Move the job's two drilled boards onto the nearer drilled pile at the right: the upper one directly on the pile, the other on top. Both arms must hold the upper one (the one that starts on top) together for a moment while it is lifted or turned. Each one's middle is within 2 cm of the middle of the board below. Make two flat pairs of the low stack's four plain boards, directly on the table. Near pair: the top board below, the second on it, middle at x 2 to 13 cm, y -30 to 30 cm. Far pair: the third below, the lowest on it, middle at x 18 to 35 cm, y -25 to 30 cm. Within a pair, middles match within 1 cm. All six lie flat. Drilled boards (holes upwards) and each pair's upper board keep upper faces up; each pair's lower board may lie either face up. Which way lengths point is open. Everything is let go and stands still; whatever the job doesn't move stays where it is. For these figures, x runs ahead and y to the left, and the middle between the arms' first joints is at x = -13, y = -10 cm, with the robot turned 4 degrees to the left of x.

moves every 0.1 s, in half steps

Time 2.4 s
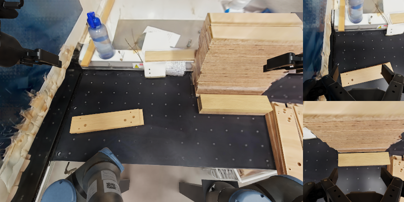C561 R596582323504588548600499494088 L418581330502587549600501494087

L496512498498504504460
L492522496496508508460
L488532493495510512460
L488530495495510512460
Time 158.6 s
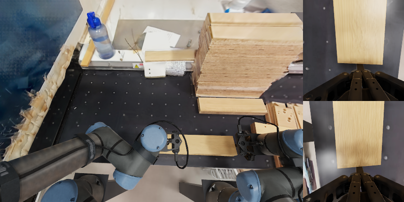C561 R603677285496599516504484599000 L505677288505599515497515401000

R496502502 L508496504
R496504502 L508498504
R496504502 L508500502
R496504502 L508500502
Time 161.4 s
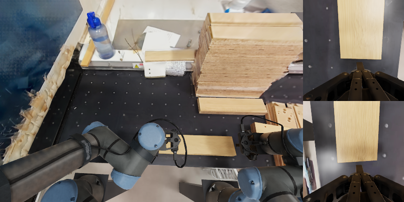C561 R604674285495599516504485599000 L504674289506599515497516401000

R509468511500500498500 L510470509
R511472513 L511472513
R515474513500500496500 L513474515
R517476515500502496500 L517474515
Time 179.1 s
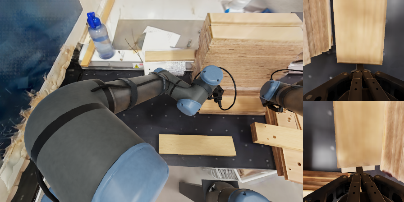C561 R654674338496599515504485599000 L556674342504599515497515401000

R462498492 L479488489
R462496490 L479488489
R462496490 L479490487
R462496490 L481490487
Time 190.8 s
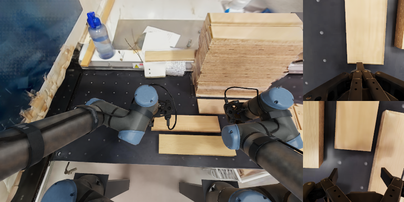C561 R601674318499599514490486598088 L500674321506599514497515401000

R527486517498484494500 L525486515
R525488515498484492500 L525486513
R527488515498484494500 L525488515498500500500
R527488515498484494500 L525488515
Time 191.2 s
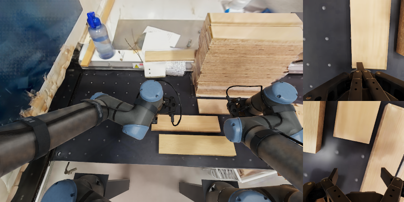C561 R605672321502599513479488597088 L504672324506599513497514401000

R527488515498484494500 L525488515
R527488515498484494500 L525488513
R527488515498484494500 L525490515498500500500
R529488516498484494500 L525490515
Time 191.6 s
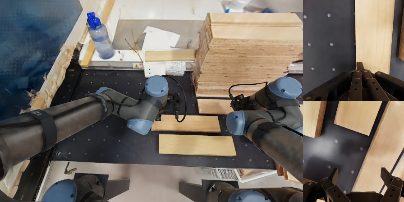C561 R610670323504599512469490594088 L509670326506599512497513401000

R529492516496484492500 L525490517
R529494516496482492500 L527492515498500500500
R527494517496482494500 L525492515
R529494516496482494500 L527494515
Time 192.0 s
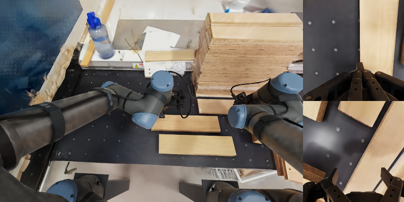C561 R615669326507599511459493591088 L513669329506599511497511401000

R529496516496484494500 L527496515498500500500
R529498514496484494500 L527498515
R529498514496484494500 L527498511
R531498512496482494500 L530498510
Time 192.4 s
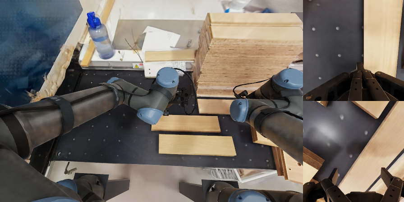C561 R621668329510599509449497586088 L518669332506599510497510401000

R532498510496482494500 L530500508498500500500
R532500508496482494500 L530500510
R532502508496482494500 L530502508
R534502508496482494500 L530502508498500500500
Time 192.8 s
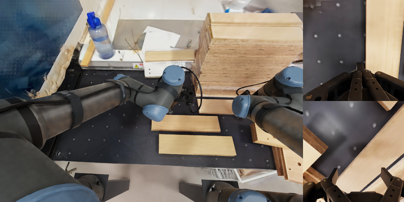C561 R627669330513599508439501579088 L523669333506599509497509400000

R534502510496484494500 L530502508
R534500510496484494500 L532500508
R532502510496484494500 L532502508498500500500
R532502510496482494500 L530502508
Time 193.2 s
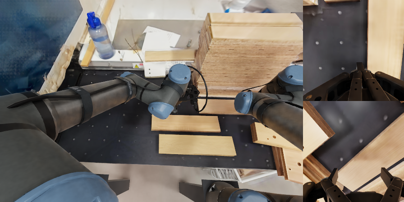C561 R632669331515599507431506572088 L529670334506600508497508400000

R532502510494482494500 L530502508
R532502510494482494500 L530502508498500500500
R532502508494484494500 L530502508
R532502508494484494500 L530502508
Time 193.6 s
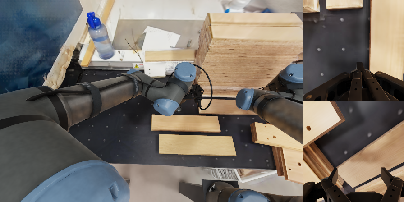C561 R638670333519598506424511564088 L534671336506600506496507400000

R534500510496482494500 L530502506
R534502510494482494500 L530502508498500502500
R534502508494482496500 L530502508
R532502510494484496500 L530502508
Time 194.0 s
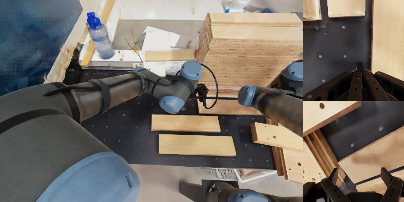C561 R644670334521598504418516554088 L539671337505600505496505400000

R532502508494484496500 L530502508498500500500
R532502510494484494500 L530502508
R534502508494482494500 L532502508
R532502508494482494500 L530502508
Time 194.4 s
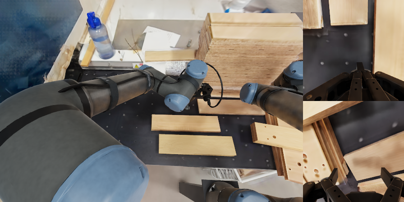C561 R650671336524597503413520545088 L544672338505600504496505400000

R532502508494482496500 L530502508498500500500
R532502510494484496500 L530502508
R534502510494484496500 L532502508
R534502510494484494500 L530502508498500500500
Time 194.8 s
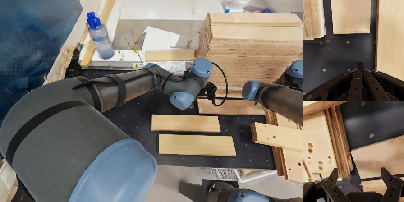C561 R655672337527596502409524534088 L549673340505600503496504400000

R532500510492484494500 L530502508
R520500505496490496500 L520502503
R520500505496490498500 L520500503
R520502505496490498500 L518500503
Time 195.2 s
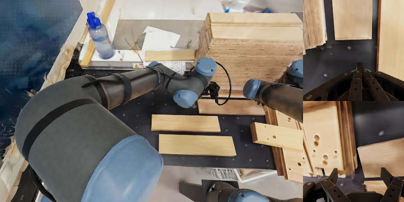C561 R660672338529596501408527526088 L553673340505600503496503400000

R526502507494486496500 L524502505498500500500
R522502505494488496500 L520502505
R514500503496492498500 L514500505
R514500505498494498500 L512500503
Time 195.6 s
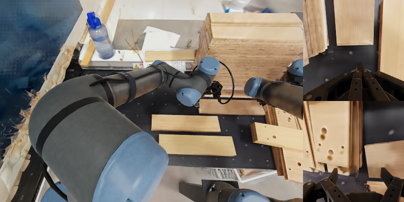C561 R663672339531595500407530519088 L556674341505600502496502400000

R514500505496494498500 L514500503
R518500505496492498500 L516500503
R514500505496492498500 L516500503
R514500503498494498500 L514500503498500500500
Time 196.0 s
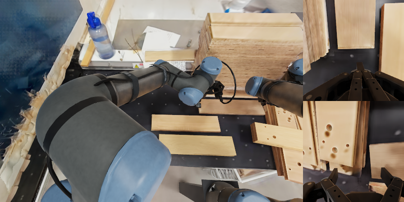C561 R665673340532595500406531514088 L559674342505600501496502400000

R512500505498494498500 L512500503
R512500503 L510498503
R508500502498496500500 L506500502
R508498502498496498500 L508498502
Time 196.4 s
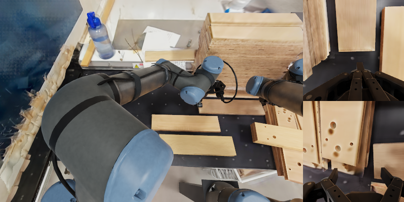C561 R667673340532595500406532511088 L560674342505600501496501400000

R508498504 L508500502
R508500502498496498500 L510498503
R506500504 L508500500
R506500502498496500500 L506498500
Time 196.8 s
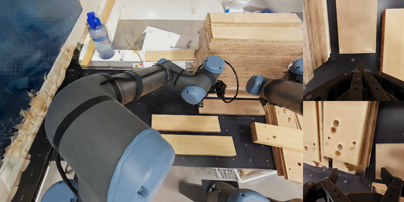C561 R668673340533594499406533509088 L561674343505600501496501400000

R508500502 L506500500
R508500502498496498500 L506498502
R506500502 L508500502
R506498502 L506498502
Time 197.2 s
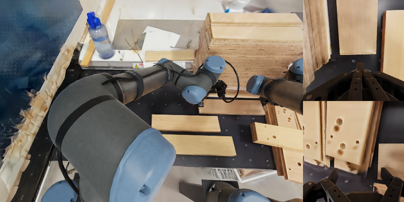C561 R670673341534594499406534507088 L562675343505600501496501400000

R504500502498498500500 L506500500
R506498502 L506498500
R506500502498496500500 L508498500
R506500502 L508498502498500500500
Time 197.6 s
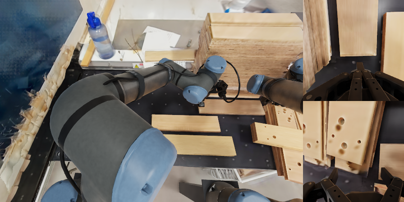C561 R670673341534594499406534505088 L563675343505600501496501400000

R506500502498496498500 L506500502
R504498502 L504500500
hold
hold
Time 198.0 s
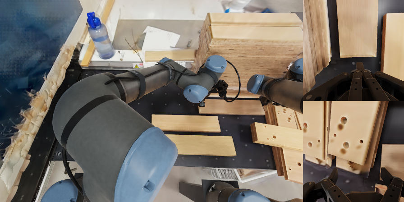C561 R671673341535594498406535504088 L563675343505600500496500400000

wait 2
R504506500
R506512500
R508514500
R508512500
R506508498
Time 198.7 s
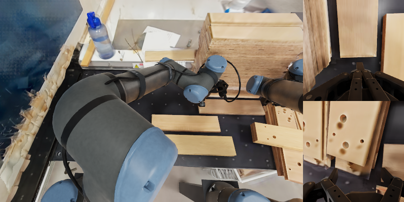C561 R672675341535594498406535503088 L564675343505600500496500400000

R506508498
R504508498
R504512498
R504510498
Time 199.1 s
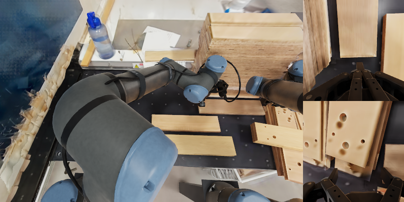C561 R673677341535594498406535503088 L564675343505600500496500400000

R504510498
R504508498
R502508498
R502506498
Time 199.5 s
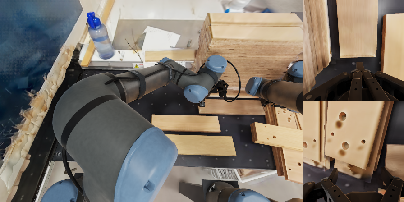C561 R673678341535594498406535503088 L564675343505600500496500400000

R502506498
R502506498
R502506498
R500506498
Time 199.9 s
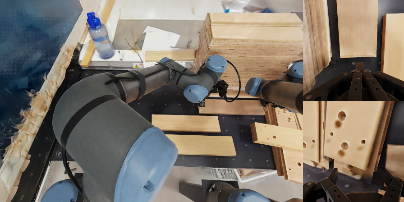C561 R673679341535594498406535503088 L564675343505600500496500400000

R502506498
R502508498
R502508498
R502506498
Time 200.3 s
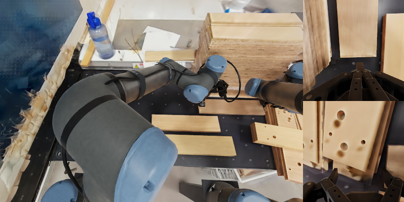C561 R674680341535594498406535503088 L564675343505600500496500400000

R502506498
R500506498
R500504498
hold
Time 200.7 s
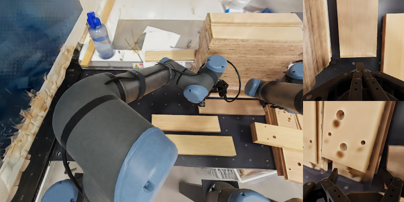C561 R674680341535594499406535504088 L564675343505600500496500400000

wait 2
R496500500 L496500502
R492500500 L494500502
R488500499 L490500501
R486500499 L488502499
R486500499 L486502499
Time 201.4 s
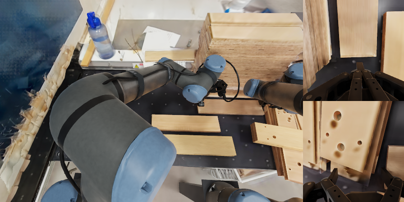C561 R672680341535594498406535504088 L562674343505600500496500400000

R486500499 L488502501
R486500499 L488502501
R486502501 L490502501
R490502501 L492502500
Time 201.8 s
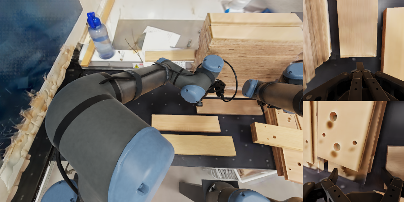C561 R670680341535594499406535504088 L560674343505600500496500400000

R492502500 L492500500
R490500499 L492502500
R490500499 L492502502
R490500499 L492502502
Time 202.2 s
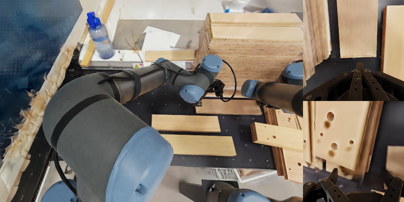C561 R669680341535594498406535504088 L559674343505600500496500400000

R492502500 L492502500
R490502499 L492502500
R492502500 L494502500
R492500500 L494502502
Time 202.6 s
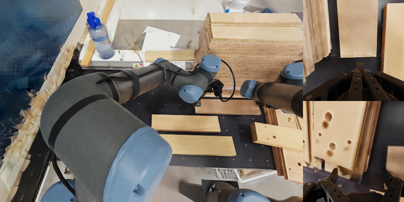C561 R668680341535594499406535504088 L558674343505600500496500400000

R492500500 L494502500
R492500500 L494502500
R492502500 L494502500
R494502500 L496502500
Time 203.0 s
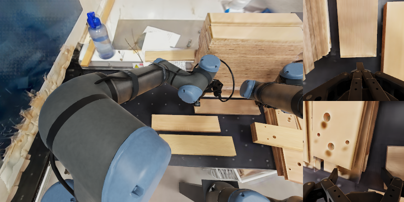C561 R667680341535594499406535504088 L557674343505600500496500400000

R492502500 L494502500
R492502500 L494502500
R490500499 L494502500
R492500500 L494502500
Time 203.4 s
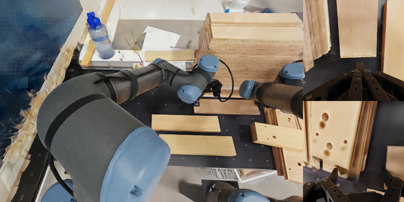C561 R666680341535594499406535504088 L557674343505600500496500400000

R494502498 L496502500
R496502500
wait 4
R502502498
R506502498
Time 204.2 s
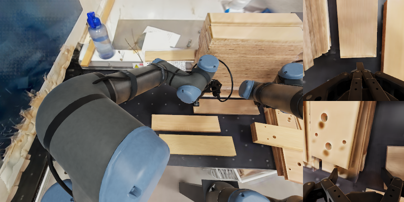C561 R666680341535594499406535504088 L556674343505600500496500400000

R506492498
R504484500
R502478502
R502478502
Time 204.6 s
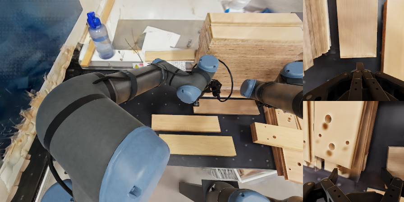C561 R666678341534594498406535503088 L556675343505600500496500400000

R500480502
R500480502
R500482502
R502484502
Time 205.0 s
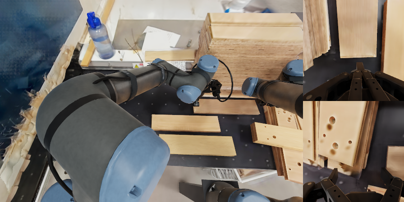C561 R666676341534594498406535503088 L556675343505600500496500400000

R496484496508514504500 L498492494
R493482490516528507500 L497486488504500500500
R493484488514528507500 L499486488
R496490492508516504500 L500490492
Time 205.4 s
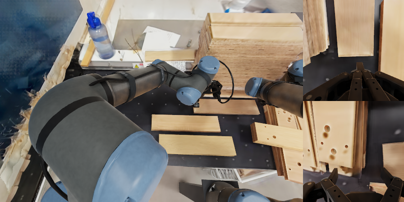C561 R665674339531595500406531518088 L556673342505600501496501400000

R498494496504508502500 L500494496
R498494498506510502500 L500494496
R498494498506510502500 L500492496
R498494498506510502500 L502492496
